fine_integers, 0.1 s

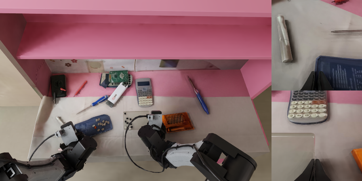R 310 -126 15, 84 1 -55, 1 -100 0, 2. L 268 206 16, 82 21 -54, 37 -91 19, 6. Camera 2 -6 858, 49 -6 -87, -4 -100 5
31039,-12626,1530,-27548,-192,-14924,169,26784,20579,1558,-26637,-6640,-15046,588

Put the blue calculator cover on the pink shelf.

31001,-12575,2186,-27758,-292,-14723,58,26346,20599,1261,-27160,-6488,-14568,0
